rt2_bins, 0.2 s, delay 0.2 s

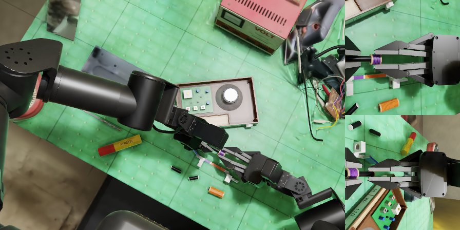R 319 -70 53, 0 92 -40, 100 0 0, 17. L 321 -14 56, -1 -59 -80, -100 0 0, 10. Camera 202 35 1059, 14 8 -99, 48 -88 0

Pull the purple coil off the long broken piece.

0 128 129 128 128 128 128 255 128 128 128 128 128 128 255
